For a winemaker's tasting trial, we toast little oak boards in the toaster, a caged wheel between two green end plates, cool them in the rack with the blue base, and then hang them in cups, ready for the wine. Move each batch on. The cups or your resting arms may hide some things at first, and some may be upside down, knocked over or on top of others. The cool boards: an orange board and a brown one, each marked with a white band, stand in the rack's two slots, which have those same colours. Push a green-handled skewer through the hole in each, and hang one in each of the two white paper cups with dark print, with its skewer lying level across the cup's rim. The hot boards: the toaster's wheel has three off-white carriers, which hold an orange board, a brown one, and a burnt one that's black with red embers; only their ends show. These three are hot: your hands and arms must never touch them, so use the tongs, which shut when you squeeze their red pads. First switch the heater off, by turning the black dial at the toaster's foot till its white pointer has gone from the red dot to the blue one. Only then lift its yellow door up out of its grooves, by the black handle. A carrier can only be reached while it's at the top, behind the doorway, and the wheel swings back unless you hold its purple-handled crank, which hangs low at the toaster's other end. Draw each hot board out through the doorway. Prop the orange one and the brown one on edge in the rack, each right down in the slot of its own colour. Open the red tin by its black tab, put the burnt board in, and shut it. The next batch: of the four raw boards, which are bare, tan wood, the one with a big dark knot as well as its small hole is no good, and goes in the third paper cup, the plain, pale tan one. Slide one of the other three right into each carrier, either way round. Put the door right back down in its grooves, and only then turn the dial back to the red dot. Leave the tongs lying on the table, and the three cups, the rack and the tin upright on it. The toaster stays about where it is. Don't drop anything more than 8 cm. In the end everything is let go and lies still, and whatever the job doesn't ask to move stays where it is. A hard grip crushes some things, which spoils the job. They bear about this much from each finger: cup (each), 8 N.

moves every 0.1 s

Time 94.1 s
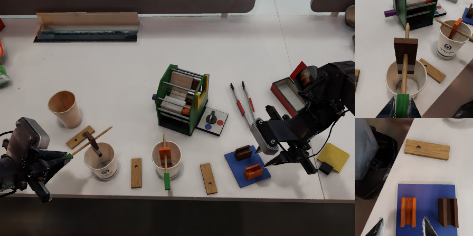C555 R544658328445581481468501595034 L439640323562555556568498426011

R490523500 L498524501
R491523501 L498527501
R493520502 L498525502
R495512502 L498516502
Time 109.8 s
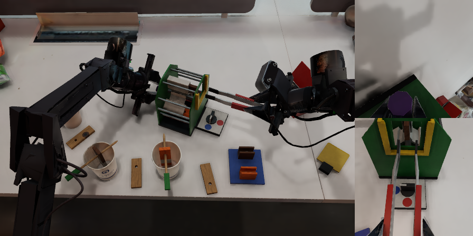C555 R540650361424555534541500591031 L485671393561572534532439572019

hold
hold
hold
hold
R496500501
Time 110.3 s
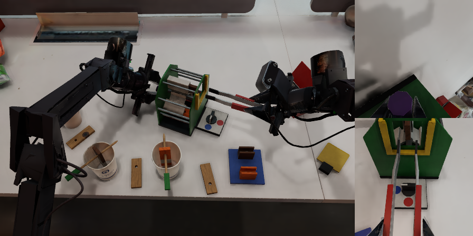C555 R540650360424555534541501591031 L485671393561572534532439572019

R492500502500499499500
R487500504
R486501506
R492503505
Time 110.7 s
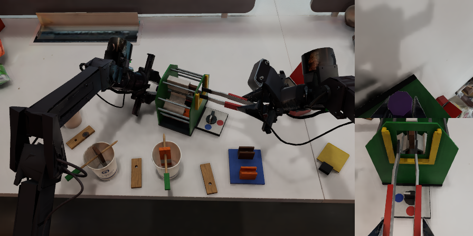C555 R535649361423555532539502592031 L485671393561572534532439572019

R494502505
R494501506
R492501506
R495501505
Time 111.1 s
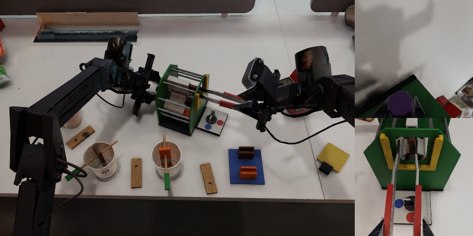C555 R532649362423555532539502592031 L485671393561572534532439572019

R496502506
R495501506
R493501506
R495501505
